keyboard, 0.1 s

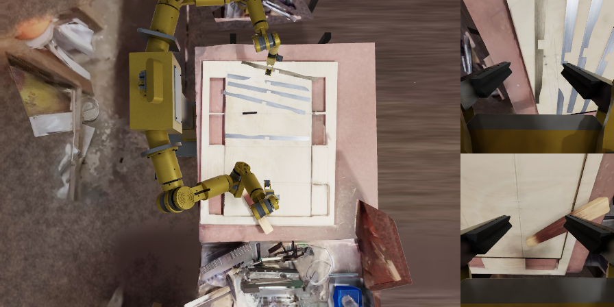R 150 1897 -146, -1 100 0, 2 0 -100, 91. L 181 1944 541, 3 100 -2, -23 -1 -97, 91. Camera 2025, -2 100 4, 100 2 0

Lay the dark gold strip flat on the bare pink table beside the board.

-
